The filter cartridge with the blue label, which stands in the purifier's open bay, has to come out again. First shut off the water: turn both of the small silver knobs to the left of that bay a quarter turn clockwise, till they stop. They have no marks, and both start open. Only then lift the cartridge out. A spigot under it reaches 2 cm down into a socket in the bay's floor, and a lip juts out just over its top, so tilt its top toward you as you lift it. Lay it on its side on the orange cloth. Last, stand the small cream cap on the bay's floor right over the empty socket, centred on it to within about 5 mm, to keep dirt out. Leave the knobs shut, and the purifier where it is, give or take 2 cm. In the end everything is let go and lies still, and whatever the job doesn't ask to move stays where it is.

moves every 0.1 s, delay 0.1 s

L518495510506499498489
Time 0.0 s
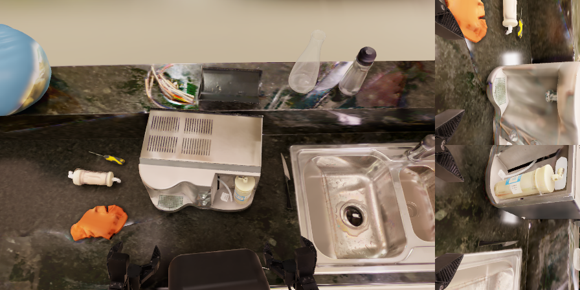C565 R550792311486558580599502517103e569721180 L438795307511558581599500487103e426722177

L536490519513497495489
L547490522515497493481e503518513
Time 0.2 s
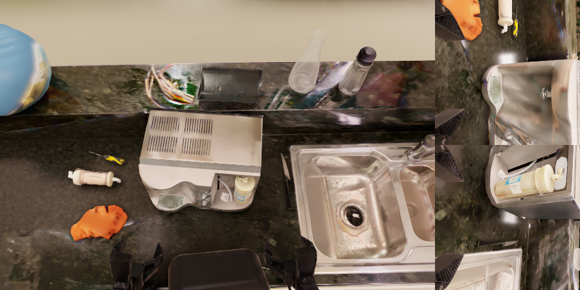C565 R550792311486558580599502517103e569721180 L443793310511552584599499488099e427723178

L547491522515497494486e497522518
L548490523515499494481
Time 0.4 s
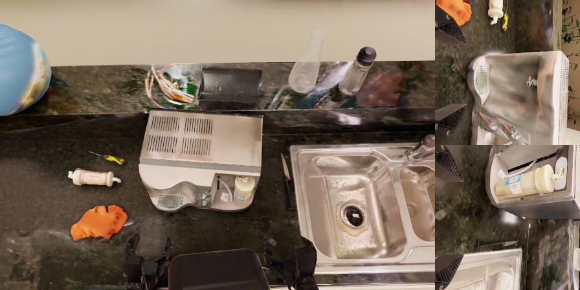C565 R550792311486558580599502517103e569721180 L452790314510542590600496491088e429727180

L548490524515498494486
L546489525515497494481e511531530
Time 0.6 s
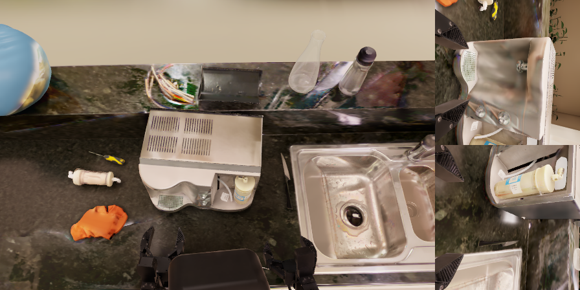C565 R550792311486558580599502517103e569721180 L461788319510531594599493492077e431732184

L547488525515497493486e508532536
L548488526516499494481
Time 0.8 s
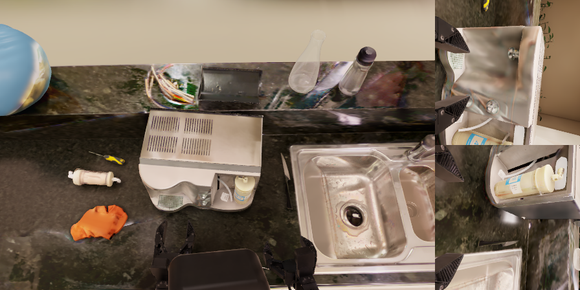C565 R550792311486558580599502517103e569721180 L470786323508521598599489494067e434738190

L548488526515498495486
L534491521511498496488e512523538
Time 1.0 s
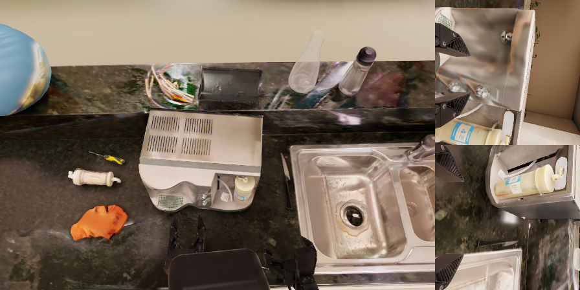C565 R550792311486558580599502517103e569721180 L479784327507509599599486494056e438743197

L523493515507499497493e498517532
L511496508504501499500
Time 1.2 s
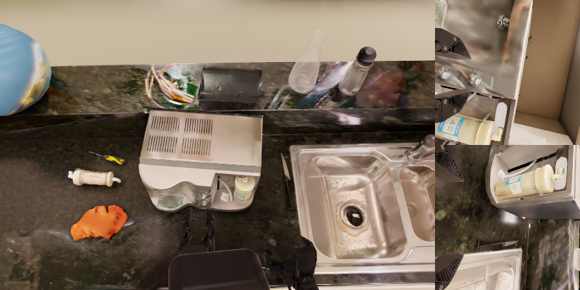C565 R550792311486558580599502517103e569721180 L485782331505502600598483495049e441747204

L505498503
hold
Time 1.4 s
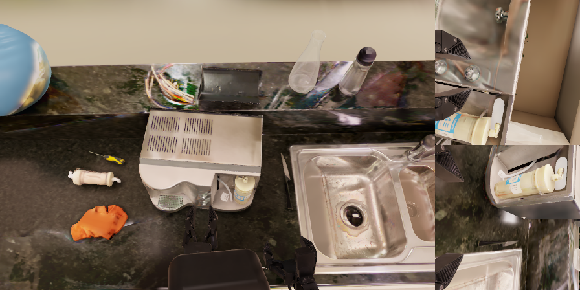C565 R550792311486558580599502517103e569721180 L487781332506500600598482494047e440749207

hold
hold
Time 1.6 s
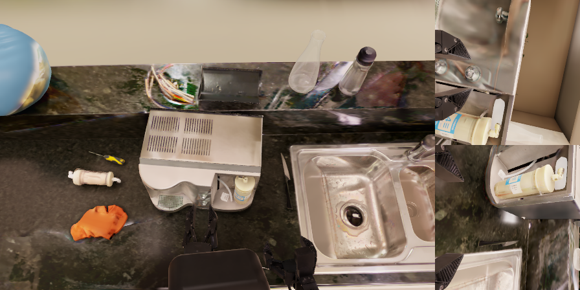C565 R550792311486558580599502517103e569721180 L487781332506500600598482494046e440749207

hold
L501500505
L501500510
L501499509e487506515
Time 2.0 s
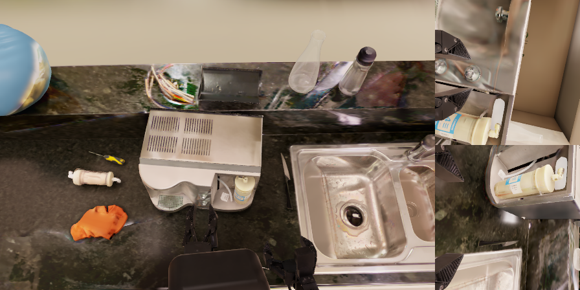C565 R550792311486558580599502517103e569721180 L487781333506500600598482494046e440749208

L500499508500500500492e482507517
L503498508501501501492
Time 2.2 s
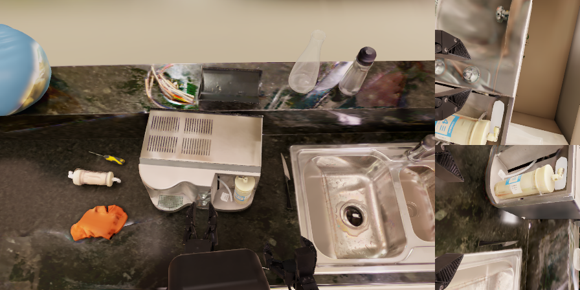C565 R550792311486558580599502517103e569721180 L487782335506501600598482495045e438750211

L501498509501500501494
L501500507e487505516
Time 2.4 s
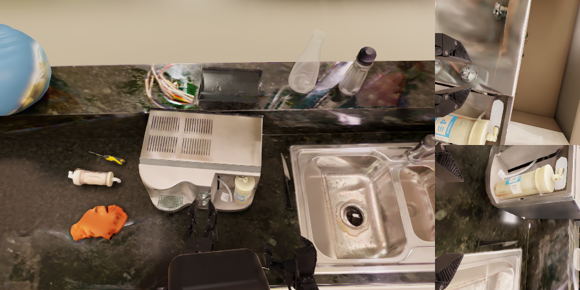C565 R550792311486558580599502517103e569721180 L488781337506500600598482494040e436751213

L501500506e483505518
L502499507
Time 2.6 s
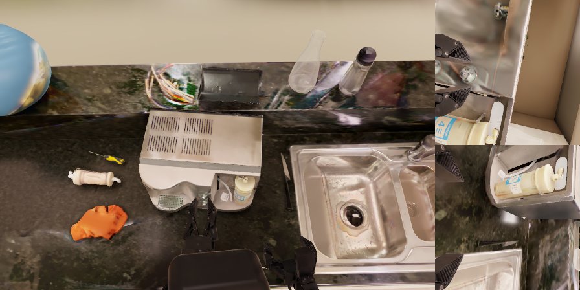C565 R550792311486558580599502517103e569721180 L487782338505500600598482495039e434752216

L501499504500501500476
L500500501500500500476
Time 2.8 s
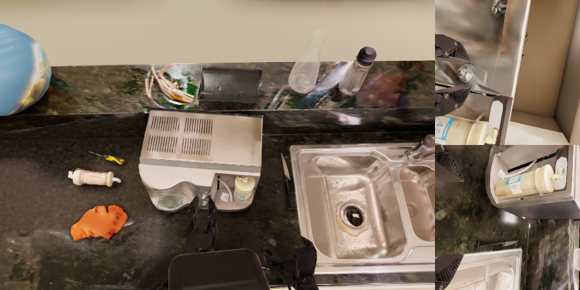C565 R550792311486558580599502517103e569721180 L488781339506500600598482494036e432753218

L501500500500500500482
L500500500500500500490
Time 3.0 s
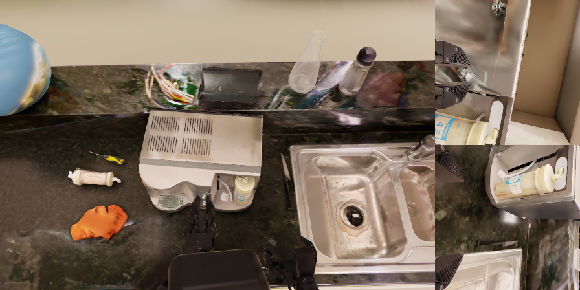C565 R550792311486558580599502517103e569721180 L488781339506500600598482494025e432753218

L500500500500500500490
L500500500500500500490
L500500500500500507490
L500500500501500514490
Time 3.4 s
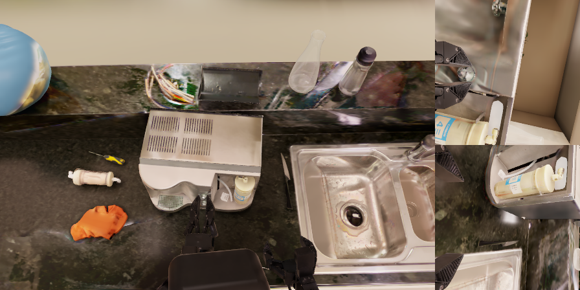C565 R550792311486558580599502517103e569721180 L488781339506500600599485494025e432753218

L500500500501500521490e482500508
L500500500501500526490e479499508
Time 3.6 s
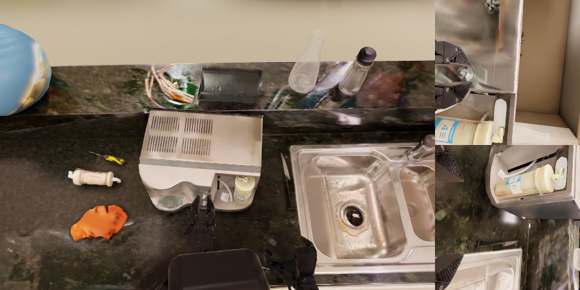C565 R550792311486558580599502517103e569721180 L488782339506500600600497494025e430753219

L500499500502501529490
L500499500501501530490
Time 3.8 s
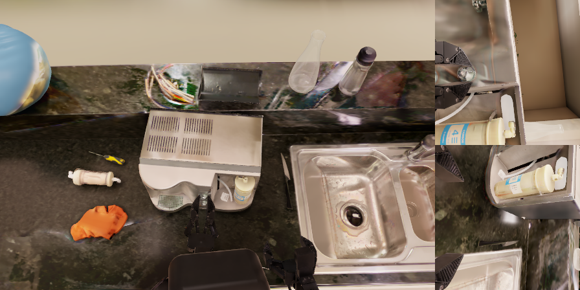C565 R550792311486558580599502517103e569721180 L488782339506500600598518494025e426752220

L500499500501500530490
L500499500502500531490
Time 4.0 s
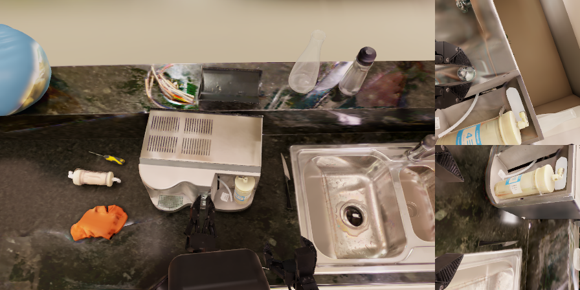C565 R550792311486558580599502517103e569721180 L488782339506500600591540494025e424752220

L500499501502500531490
L500498501501500532490
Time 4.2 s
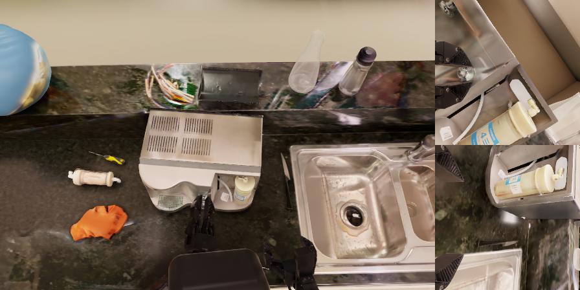C565 R550792311486558580599502517103e569721180 L488782339506500600579561495025e424752221

L501498500501500532490
L501498500502501533490
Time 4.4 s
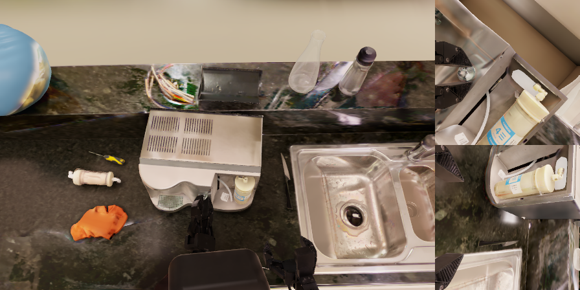C565 R550792311486558580599502517103e569721180 L488782339506500600561579496025e424752222

L501498501502501532490e497503517
L501498501502500530490
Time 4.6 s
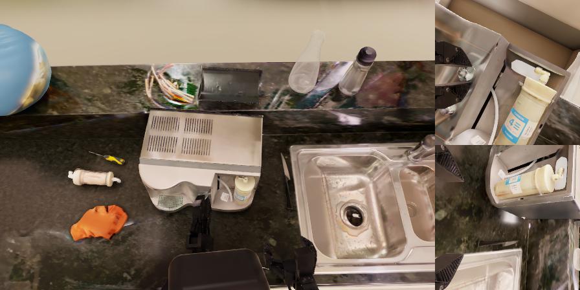C565 R550792311486558580599502517103e569721180 L488782339506501600540592497024e424753224

L502498501502500525490
L502498501502501519490
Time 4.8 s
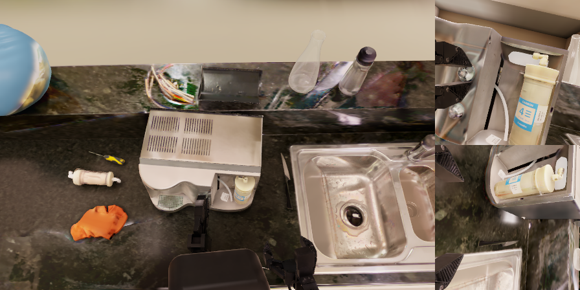C565 R550792311486558580599502517103e569721180 L488782339506501600520598498024e424753227

L502498501501501510490
L501498502
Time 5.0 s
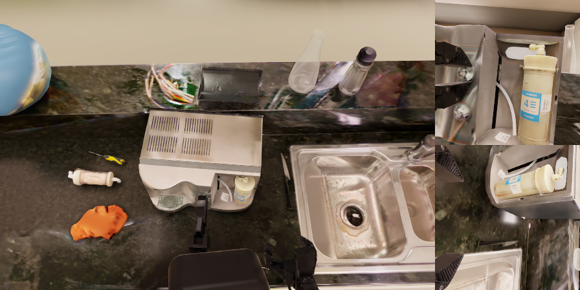C565 R550792311486558580599502517103e569721180 L488782339506501600508600499024e424754229

L501498502
L501498502
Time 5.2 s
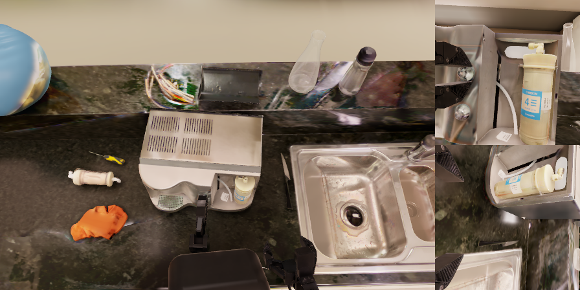C565 R550792311486558580599502517103e569721180 L488782339506501600507600499024e424754230

L501498502
L501498502
L501498502
L501498502
L501498500501500500520
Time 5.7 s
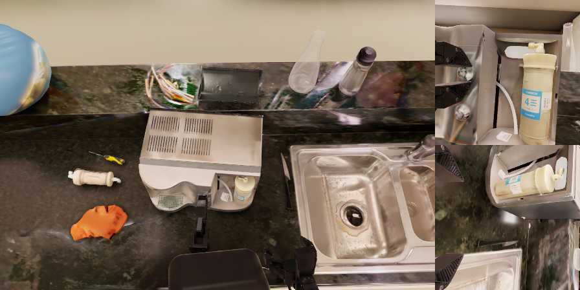C565 R550792311486558580599502517103e569721180 L488782339506501600507600499024e424754230

L501498499501500500520
L500499492500500500517
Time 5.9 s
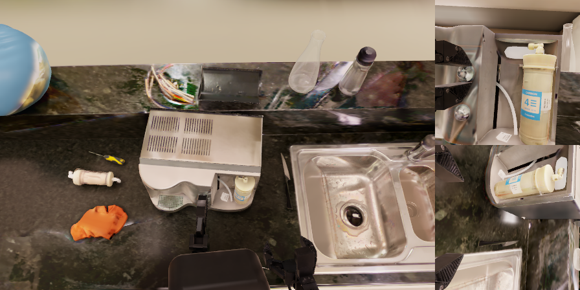C565 R550792311486558580599502517103e569721180 L488782339506500600507600499032e424754230

L500500485500500500507
L500503484499500492500
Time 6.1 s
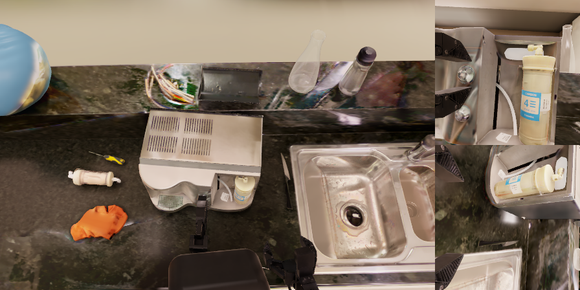C565 R550792311486558580599502517103e569721180 L488781337506500600507600500043e424754229

L499507487499500485500
L496511493498500474500
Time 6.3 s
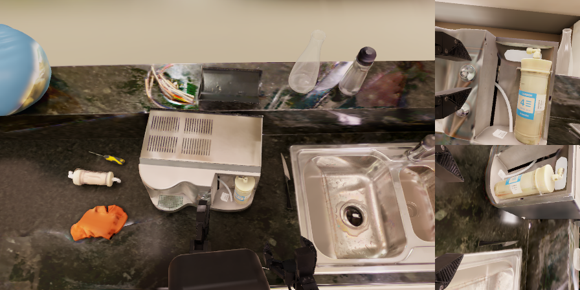C565 R550792311486558580599502517103e569721180 L489782334507500600515599499044e423753226

L496515498497500466500
L493514501498498464500
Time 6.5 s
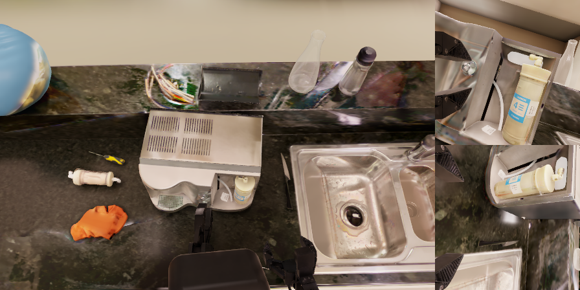C565 R550792311486558580599502517103e569721180 L489785333508500600537593497044e422752223

L494516501498498463500
L495517501498499463500
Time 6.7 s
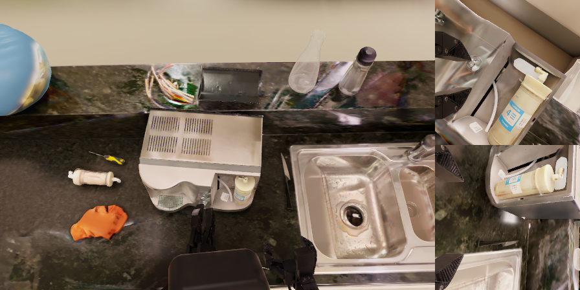C565 R550792311486558580599502517103e569721180 L489787333507500600562578496044e422752222

L496517502498499464500
L496517503498499464500
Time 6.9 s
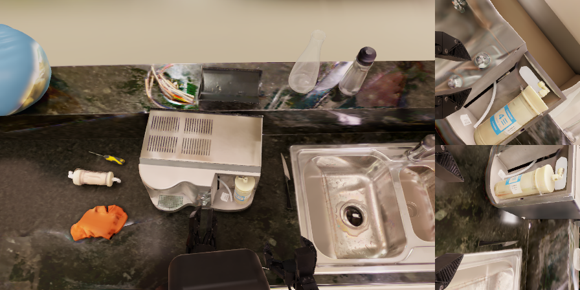C565 R550792311486558580599502517103e569721180 L489791332507500600582557494044e423752222

L497515503498500463500
L498516504498500465500
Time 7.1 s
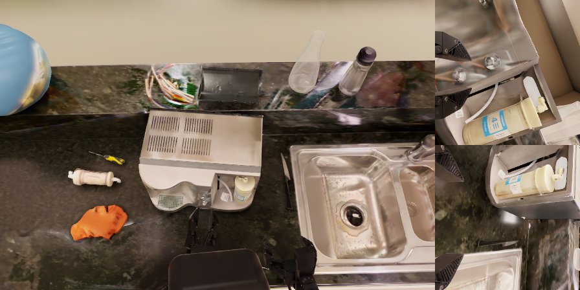C565 R550792311486558580599502517103e569721180 L488794333507500600595531493044e425753224

L499516504498499466500
L502512506499500474500
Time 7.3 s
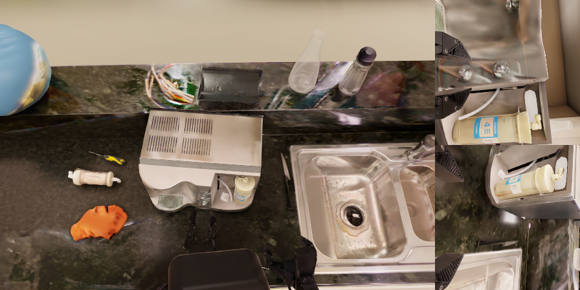C565 R550792311486558580599502517103e569721180 L487797333507500600600505493044e428754227

L503509508499500483500
L502503513499500491494e507502518
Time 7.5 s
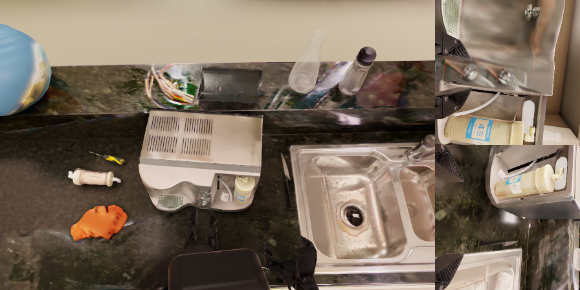C565 R550792311486558580599502517103e569721180 L488799334507500600599488494044e433755230

L503500514500500497494e501501518
L502497512501501500495
